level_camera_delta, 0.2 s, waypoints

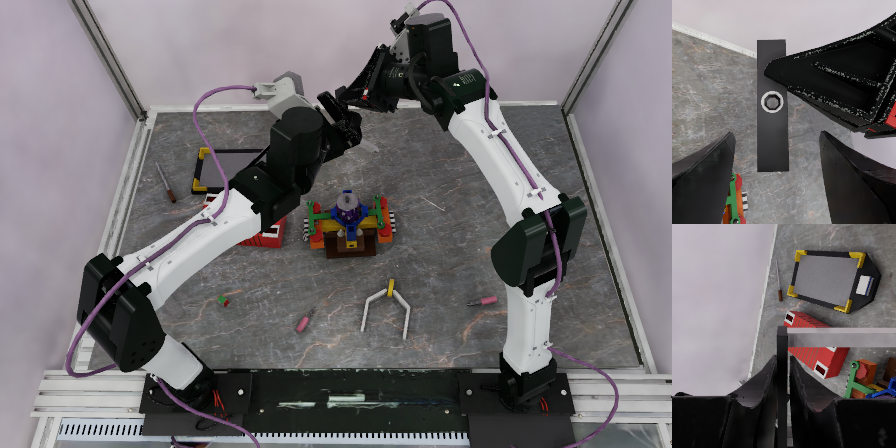R 2 622 636, -71 42 56, 61 77 20, 7. L -11 634 577, 26 20 94, 79 -61 -9, 60. Camera 956, -3 86 50, 100 3 0

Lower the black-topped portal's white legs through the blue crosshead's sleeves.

R500500500500500500493 L495492508502499500500
